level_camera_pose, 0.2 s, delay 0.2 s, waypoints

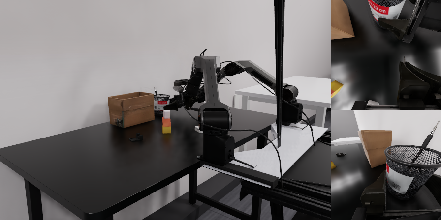R -11 347 1518, -92 21 -34, -35 0 94, 82. L 116 326 1426, -19 95 25, 75 -3 66, 7. Camera 392, 0 24 97, 100 -1 0
R497587630408521466465500594082 L529581606481595525575497566007

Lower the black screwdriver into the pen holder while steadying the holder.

R497587630408521466465500594070 L529577606481595526576497565000
